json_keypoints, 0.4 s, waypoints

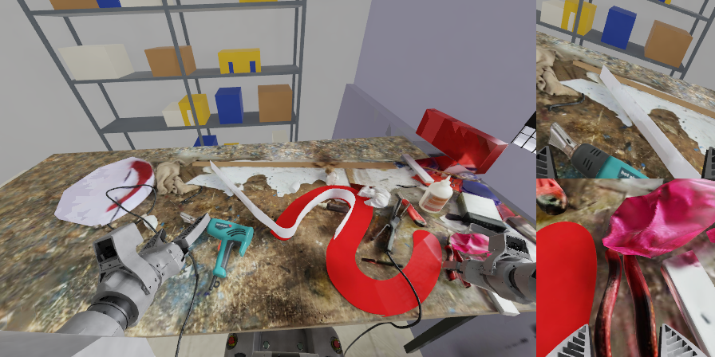R 214 -523 23, 51 -26 -82, -46 -89 0, 55. L 217 267 224, 93 2 -37, 15 -94 31, 119. Base. Camera -103 25 629, 79 5 -62, 4 -100 -3
{"right": {"points": [153.2, -492.1, 122.2, 231.1, -490.3, 23.5, 196.7, -556.5, 23.3]}, "left": {"points": [105.7, 264.5, 268.1, 227.4, 201.9, 245.6, 207.2, 332.5, 202.6]}, "base": [0.0, 0.0, 0.000]}

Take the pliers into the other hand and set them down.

{"right": {"points": [153.4, -493.6, 122.6, 220.8, -512.1, 23.9, 207.0, -538.5, 23.9]}, "left": {"points": [105.7, 264.5, 268.1, 227.3, 201.9, 245.6, 207.2, 332.5, 202.6]}, "base": [0.0, 0.1, 0.000]}
